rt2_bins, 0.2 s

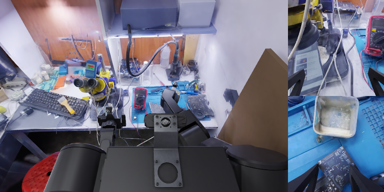R 608 -117 27, 43 -21 -88, -42 -91 1, 48. L 448 232 107, 95 2 -32, 2 -100 0, 99. Camera -126 40 865, 69 2 -73, 1 -100 -2

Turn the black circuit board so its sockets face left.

0 128 128 128 129 128 128 57 128 128 128 128 128 128 2
